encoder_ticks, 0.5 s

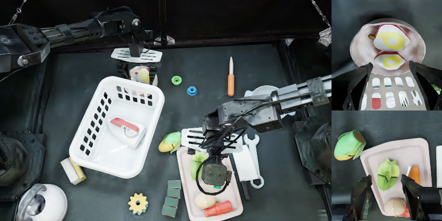R joints -2 7 26 4 48 -86, -4 -89 71, -6 15 -99, -12 -98 -14, 50. L joints 40 34 -10 -12 74 -35, 249 84 44, -24 -3 -97, -21 -97 8, 61. Camera -226 4 791, 44 0 -90, -4 -100 -2
2030,2126,2340,2099,2594,1069,50,2502,2434,1931,1912,2887,1646,61

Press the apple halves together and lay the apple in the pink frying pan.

2030,2126,2340,2099,2594,1069,49,2501,2438,1937,1911,2884,1652,61
